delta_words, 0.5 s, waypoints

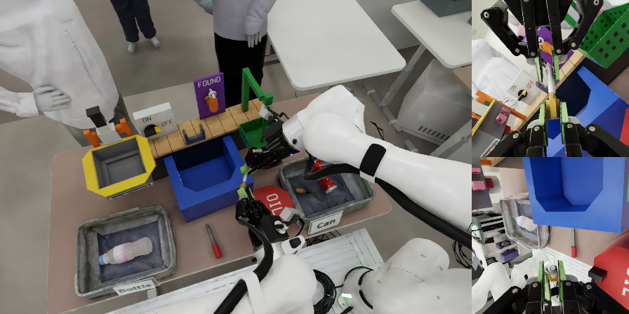R 32 716 372, -68 71 -19, 68 71 21, 20. L 24 744 317, -35 5 94, 68 70 22, 18. Camera 988, 0 86 50, 100 0 0

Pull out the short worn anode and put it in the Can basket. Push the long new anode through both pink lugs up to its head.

R right 30 up 16 away 12 tipnear 1 cw 3 tipright 2 open 10 L left 9 up 1 near 2 tipnear 1 ccw 2 tipleft 2 close 18
